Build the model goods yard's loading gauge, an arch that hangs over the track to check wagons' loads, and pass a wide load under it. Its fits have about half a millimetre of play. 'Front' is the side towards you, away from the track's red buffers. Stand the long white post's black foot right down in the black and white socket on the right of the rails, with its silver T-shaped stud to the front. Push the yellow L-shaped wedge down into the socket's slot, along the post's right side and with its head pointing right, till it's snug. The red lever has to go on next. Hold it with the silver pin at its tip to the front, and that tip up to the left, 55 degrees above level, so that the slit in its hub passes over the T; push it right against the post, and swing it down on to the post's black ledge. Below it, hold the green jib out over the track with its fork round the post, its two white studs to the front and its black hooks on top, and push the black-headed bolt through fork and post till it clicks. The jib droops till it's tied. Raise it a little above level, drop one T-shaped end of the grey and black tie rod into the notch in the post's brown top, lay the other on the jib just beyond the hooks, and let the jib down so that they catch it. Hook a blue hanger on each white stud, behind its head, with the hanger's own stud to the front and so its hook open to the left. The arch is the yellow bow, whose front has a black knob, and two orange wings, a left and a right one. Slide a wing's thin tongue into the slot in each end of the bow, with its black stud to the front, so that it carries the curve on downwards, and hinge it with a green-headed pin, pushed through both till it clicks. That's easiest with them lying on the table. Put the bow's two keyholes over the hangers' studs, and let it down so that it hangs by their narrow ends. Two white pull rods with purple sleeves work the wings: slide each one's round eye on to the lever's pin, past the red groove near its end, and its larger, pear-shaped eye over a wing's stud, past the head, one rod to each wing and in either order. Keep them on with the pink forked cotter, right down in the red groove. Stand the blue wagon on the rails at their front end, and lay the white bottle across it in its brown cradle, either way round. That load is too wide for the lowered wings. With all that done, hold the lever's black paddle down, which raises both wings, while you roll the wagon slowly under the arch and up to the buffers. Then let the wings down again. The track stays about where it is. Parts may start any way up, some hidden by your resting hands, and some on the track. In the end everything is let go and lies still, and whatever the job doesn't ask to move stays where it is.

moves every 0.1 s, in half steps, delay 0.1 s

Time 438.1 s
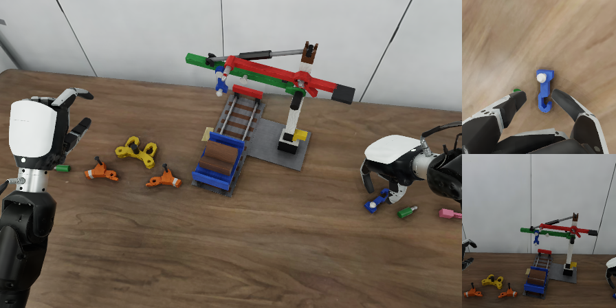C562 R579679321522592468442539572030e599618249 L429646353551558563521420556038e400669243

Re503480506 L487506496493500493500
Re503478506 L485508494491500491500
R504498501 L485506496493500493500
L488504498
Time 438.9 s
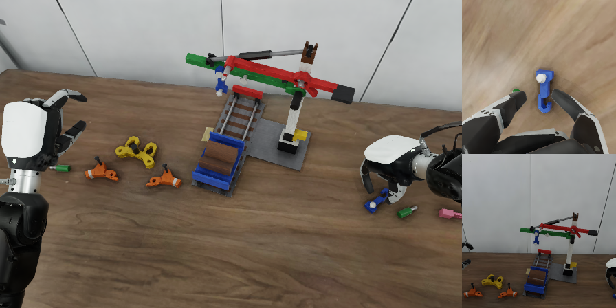C562 R579679321522592468442539572030e599616250 L426647352555558560516422560038e399669242

hold
hold
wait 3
R505512495
R511524492498502498500
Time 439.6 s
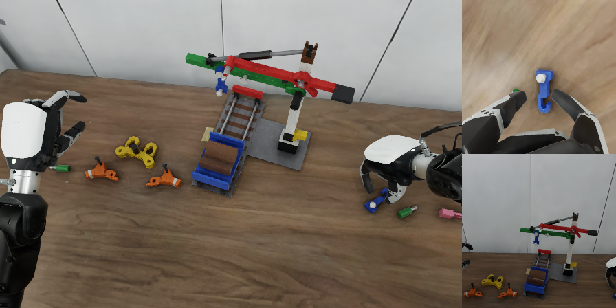C562 R579679322521592468442538572030e599616250 L426647352555558560516422561038e399669242

R512530488
R510536486
R501530490
R499526492e498498502
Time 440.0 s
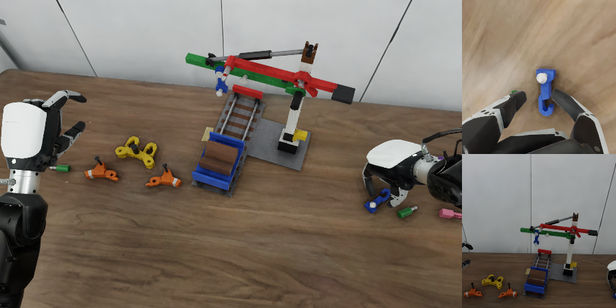C562 R581683321522592467444539573030e599617249 L426647352555558560516422561038e399669242

R497518496500498500487e501492504
R502510498500498498487
R502508498498500498483
R502506500500500500487
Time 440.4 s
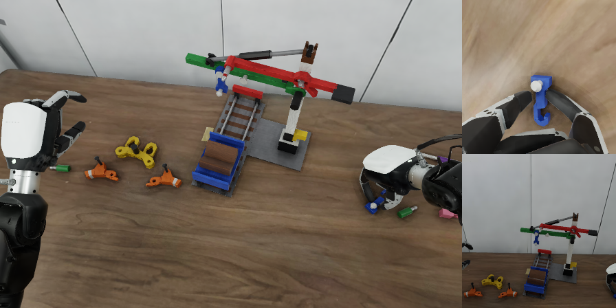C562 R581687320522592467443539572008e599617249 L426647352555558560516422561038e399669242

R502504500
hold
R500504498
Re499486506
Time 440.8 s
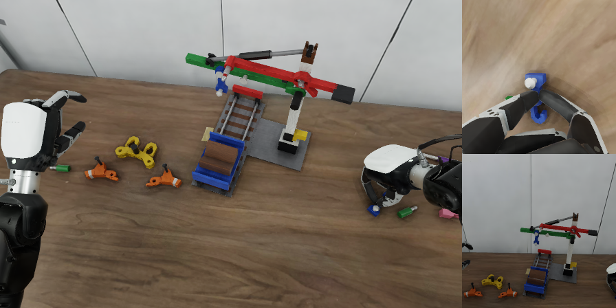C562 R581687320522592468443539573000e599616249 L426647352555558560516422561038e399669242

R500494498e503480506
R504484497
R501466494
R499454490
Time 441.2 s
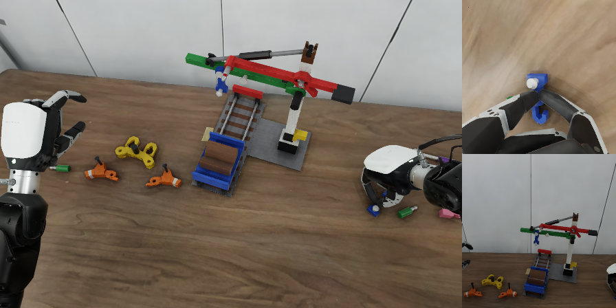C562 R581686319522592467443539572000e600614249 L426647352555558560516422561038e399669242

R498450488
R498452488
R499470492
R499486496
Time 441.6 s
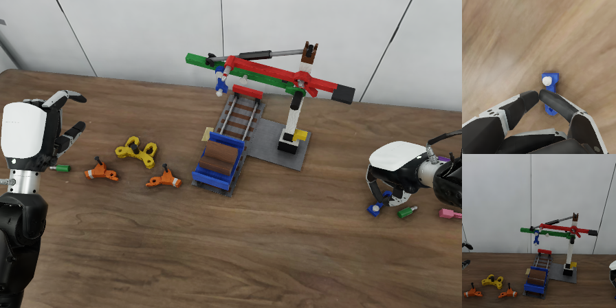C562 R581678317522592467443539572000e602610247 L426647352555558560516422561038e399669242

R500496498
hold
hold
R498504502507498503500
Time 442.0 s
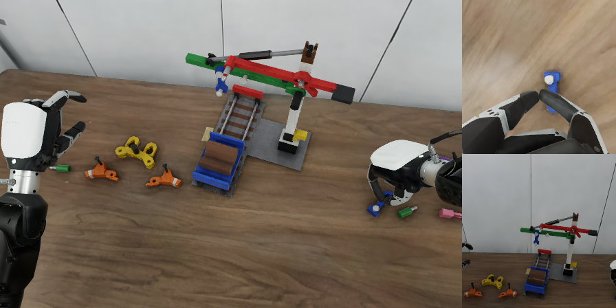C562 R580677317522592468443539572000e603609246 L426647352555558560516422561038e399669242

R499510506517496504500
R499514506527494506529
R498516502529492508529
R501512496531492508518
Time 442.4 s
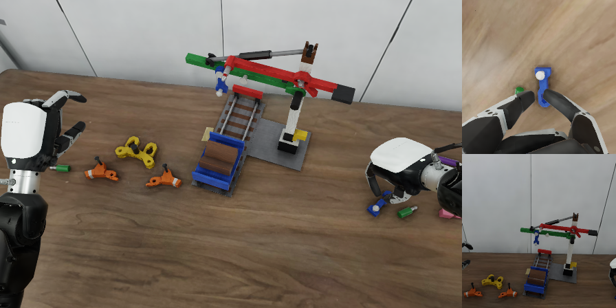C562 R580677320521596482439527575016e605610243 L426647352555558560516422561038e399669242

R501508496531492506505
R503502490533490505500
R502496488533490505500
R504504483527492504500
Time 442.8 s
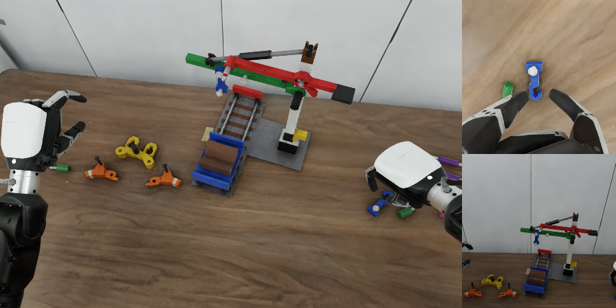C562 R580675320517598511432504573024e609614234 L426647352555558560516422561038e399669242

R506514483521494503500
R502520488512496502500e504506485
R501522490e501504496
R501520494
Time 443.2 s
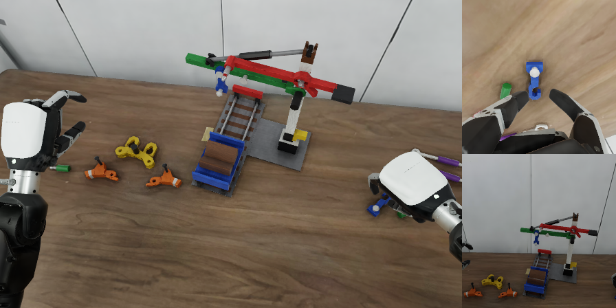C562 R580677318515596521430495571024e610615229 L426647352555558560516422561038e399669242

R500518498502498500500
R500512500
R498510498
R498506498
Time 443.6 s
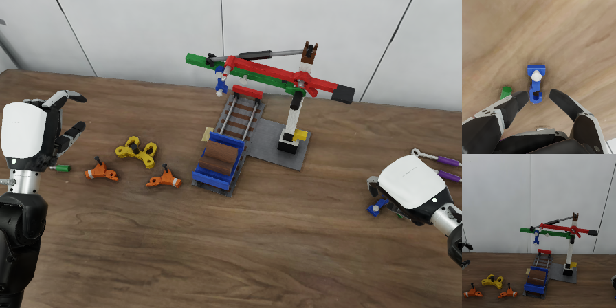C562 R580679318516596522430495571024e610616229 L426647352555558560516422561038e399669242

R498504498
R498504498
R498504498
hold
hold
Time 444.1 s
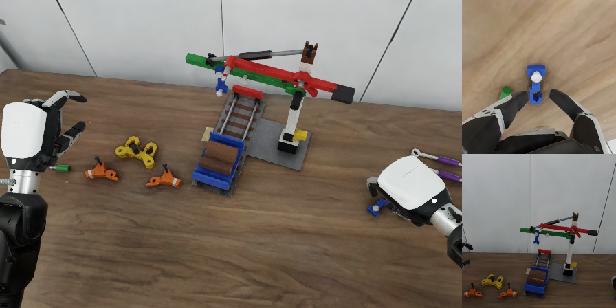C562 R580679318515596523430495571024e610616229 L426647352555558560516422561039e399669242

hold
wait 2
R502512502502502500500
R504524501
R506534499
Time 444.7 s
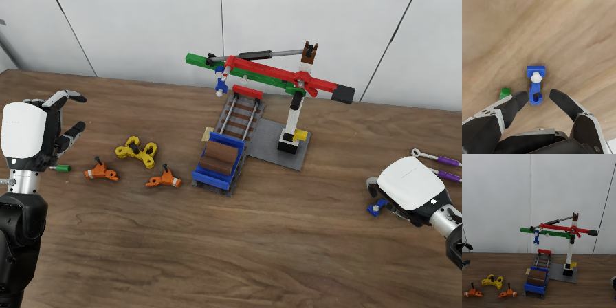C562 R580680318516596524430494571024e610617229 L426647352555558560516422561039e399669242

R506534497
R504528497
R500522498
R500514500500502500489
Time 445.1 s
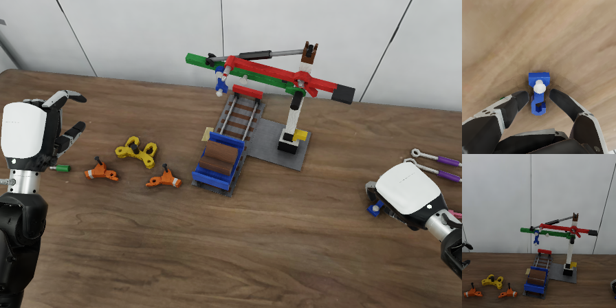C562 R582686318516596524430494572024e608620230 L426647352555558560516422561039e399669242

R498508500500502500489
R498510498500500500481
R498510498498500500486
R498508498498500500494
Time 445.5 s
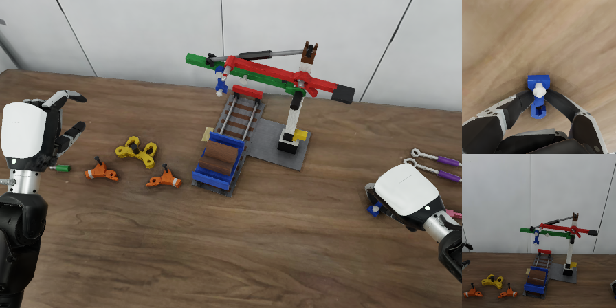C562 R581687318516596524431493572010e608621230 L426647352555558560516422561039e399669242

R500506498498500500494
R500506498498500500494
R500504498
R502496498
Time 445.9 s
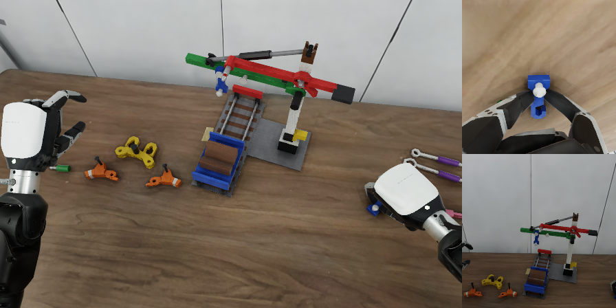C562 R581687319516596525431493572010e608621230 L426647352555558560516422561039e399669242

R501486496
R501468492
R501452490
R501444490
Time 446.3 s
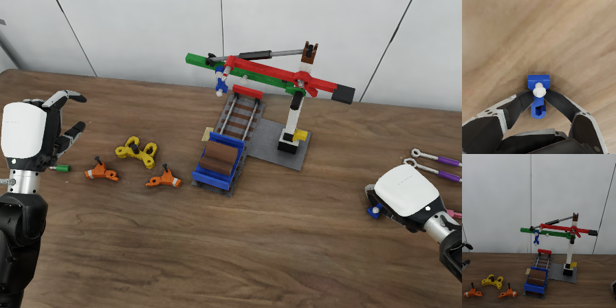C562 R581685317516596522430495572010e609620229 L426647352555558560516422561039e399669242

R501442492
R502460498
R502478502
R503490504
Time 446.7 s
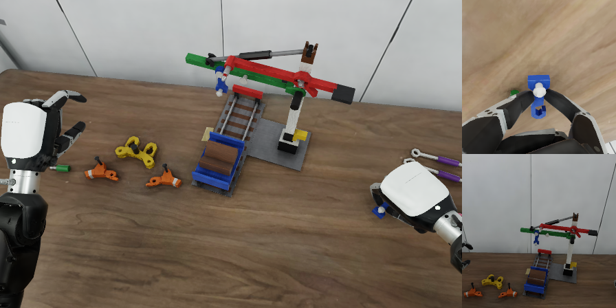C562 R581678315516596523430495571010e611615226 L426647352555558560516422561039e399669242

R501492504
R501492504
R500492502
R500492502
R500494502
hold
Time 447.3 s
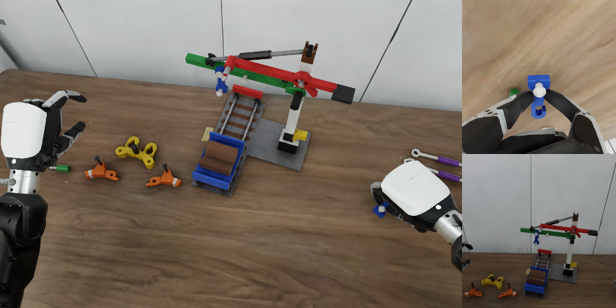C562 R581678315516596523430495571010e611615226 L426647352555558560516422561039e399669242

hold
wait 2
R484492500507498495495
R467486499515496490495
R442478492522492487495
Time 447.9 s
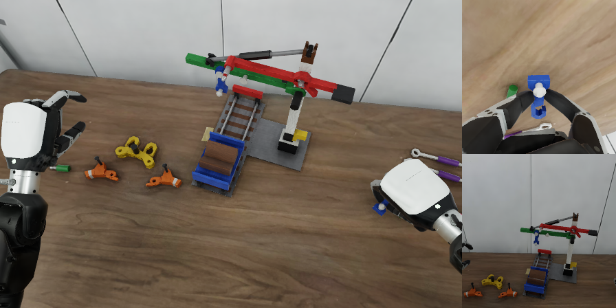C562 R580676316519594527430493571010e611615226 L426647352555558560516422561039e399669242

R431480486524490484495
R423478487526488484495
R422480489526488484495
R419480498526486484495e483560496
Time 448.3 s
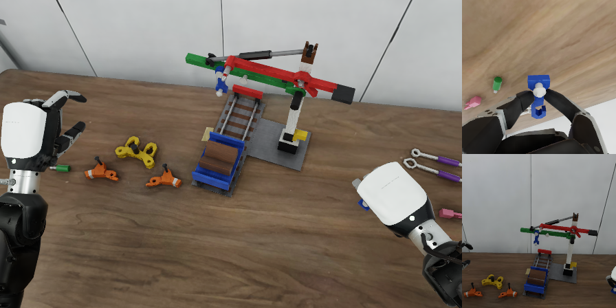C562 R569669316530583546425490566010e611617225 L426647352555558560516422561039e399669242

R420480506526486486495e476570499
R425478515527490488495
R428480519526492486495
R428476522526490484495e465562521
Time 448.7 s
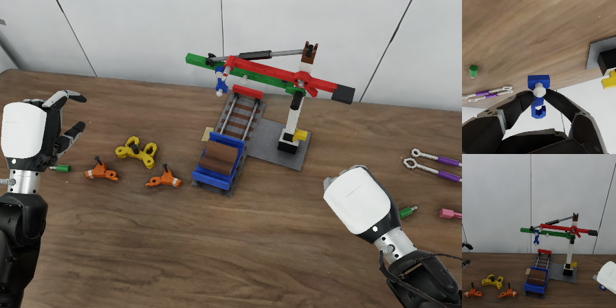C562 R554662318537565567419488557010e606628227 L426647352555558560516422561039e399669242

R427474525526488484495e458566518
R429474526528490486495
R433478526528492484495
R433478526526490482495
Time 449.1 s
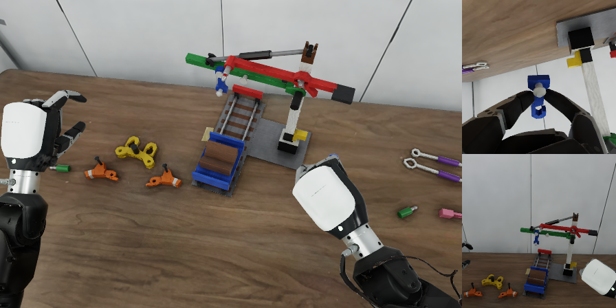C562 R543656323539546580414488549010e600637231 L426647352555558560516422561039e399669242

R431476528526490482495e449556522
R432472530528490482495e442562518
R432476530526490486495
R436478532526490484495
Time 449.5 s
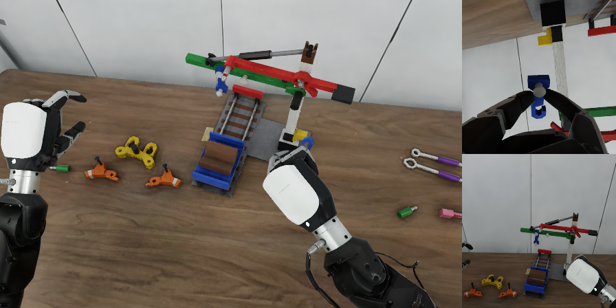C562 R531649328539522589410491542010e591646236 L426647352555558560516422561039e399669242

R437476537528490482495e446532532
R455484527516492488495e456530516
R462486532515494490495
R464474544524496484495
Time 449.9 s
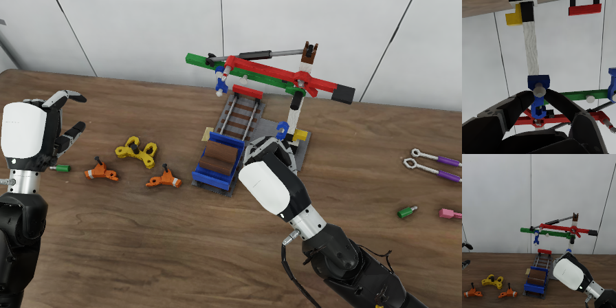C562 R521645333536503593407495536010e582651241 L426647352555558560516422561039e399669242

R465480539518496487495
R457476541519492489495e456510533
R455478541520492487495e452510533
R463484540517494490495
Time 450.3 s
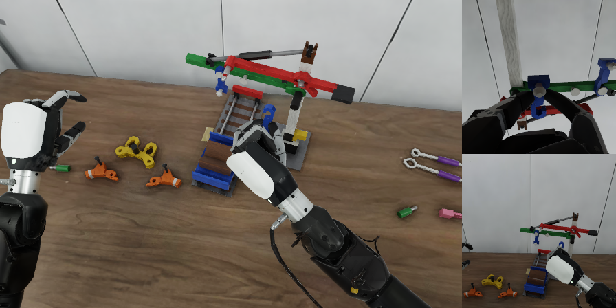C562 R515641341532486594405500532010e576651247 L426647352555558560516422561039e399669242

R473486538513496492495
R479490533509496493495
R482492527507496493495
R483494523507496495495
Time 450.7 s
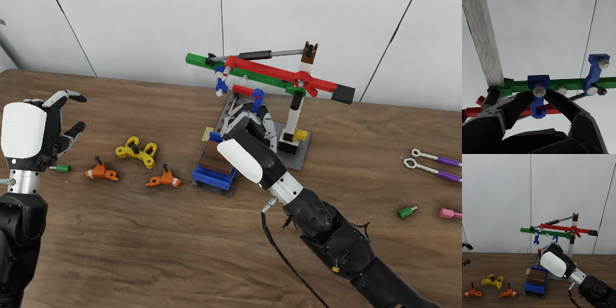C562 R510638348529477593405502530010e570651253 L426647352555558560516422561039e399669242

R486496516505498495495e477506509
R490500514e480508505
R496502515
R498506516
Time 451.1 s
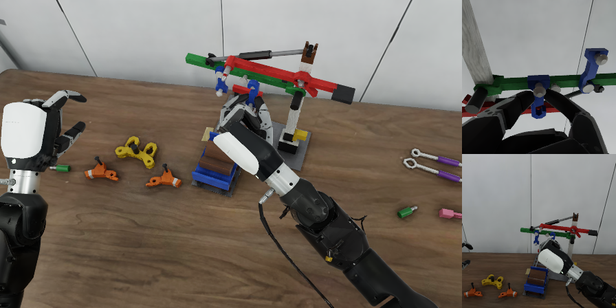C562 R509637350528473592404502529010e567651255 L426647352555558560516422561039e399669242

R498504516
R495500511
R495500505
R494502501
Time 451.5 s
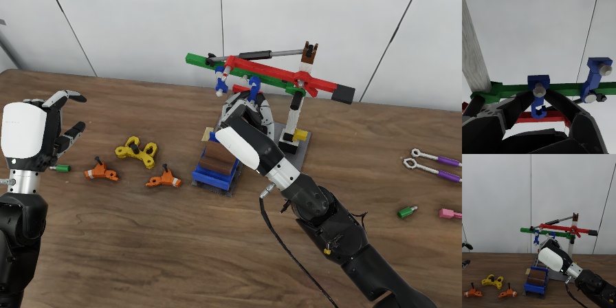C562 R510637353528473592405503530010e566650256 L426647352555558560516422561039e399669242

R494502499
R494502499
R494502499
R496502499
hold
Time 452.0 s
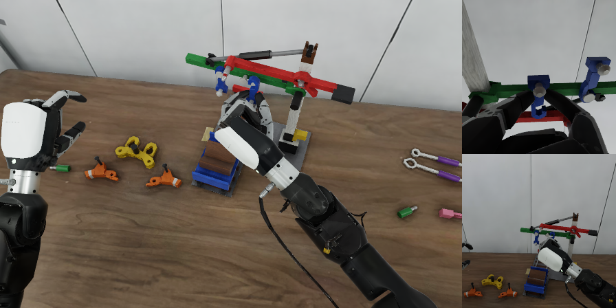C562 R509637353528473592405503530010e566650257 L426647352555558560516422561039e399669242

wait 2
R501502506502498500495
R502502512
R504502516504500501495
R504500512
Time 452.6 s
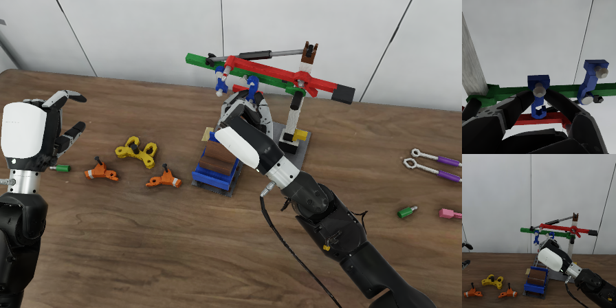C562 R509638354526473592404503528010e565650257 L426647352555558560516422561039e399669242

R502502512502498500495
R502500514
R504498514e484506502
R504498512e484508500
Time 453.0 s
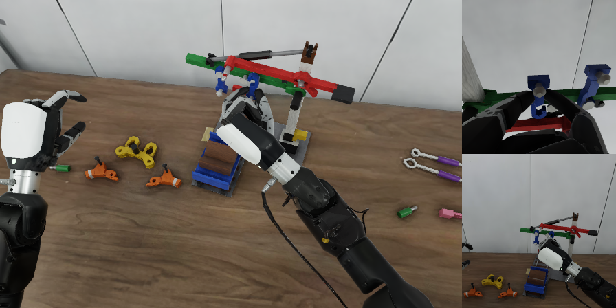C562 R510638357525471592404503527010e563649259 L426647352555558560516422561039e399669242

R505500509
R505504507
R505504503
hold
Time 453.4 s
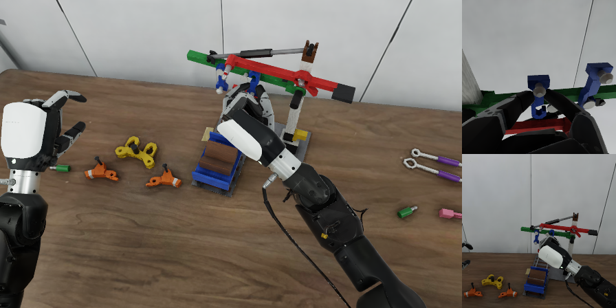C562 R510638358525471592404502527010e561650259 L426647352555558560516422561039e399669242

hold
hold
R500500500500502498495
R498500498500504498495
R496498499500506500495
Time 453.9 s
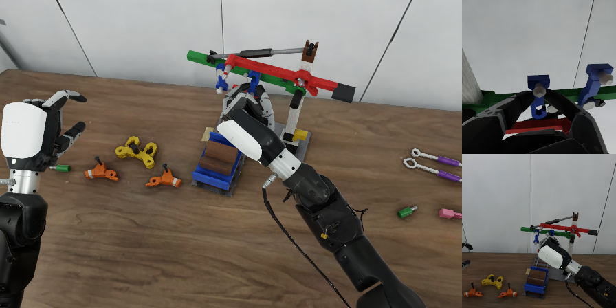C562 R510638358526471592404502528010e561650259 L426647352555558560516422561039e399669242

R493498497500506498495
R493502497
hold
hold
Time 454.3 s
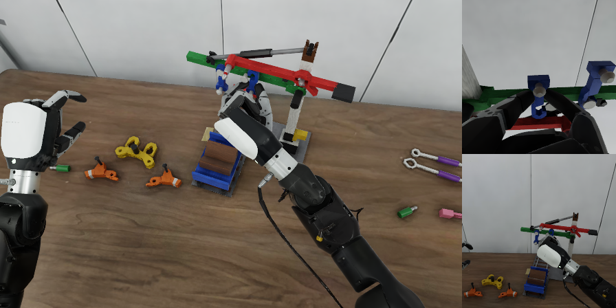C562 R509637358528470591405503531010e561650259 L426647352555558560516422561039e399669242

hold
R496500501498498502495
R494498503
R491498505
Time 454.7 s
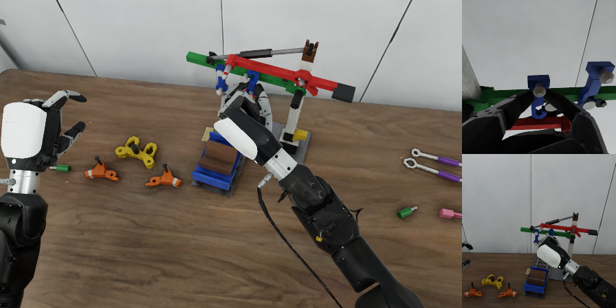C562 R509637358528471591405502530010e560650259 L426647352555558560516422561039e399669242

R486500504502498500495
R484498504
R485498506
R484498504
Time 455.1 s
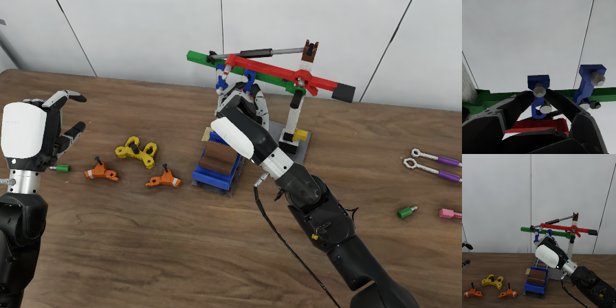C562 R507638359529472592405502530010e558650260 L426647352555558560516422561039e399669242

R486500504
R492506501
R496510499
R498508498
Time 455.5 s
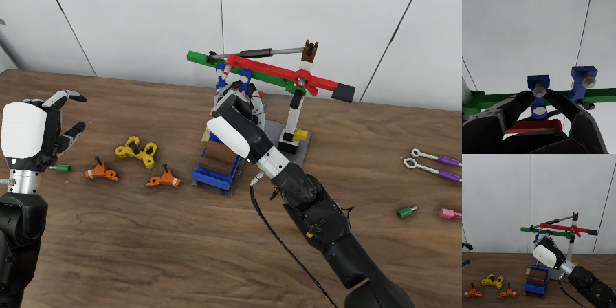C562 R506639360528471592405502530010e557651260 L426647352555558560516422561039e399669242

R498508500
R500510500
R500508498e500502498
R500504498e504498501
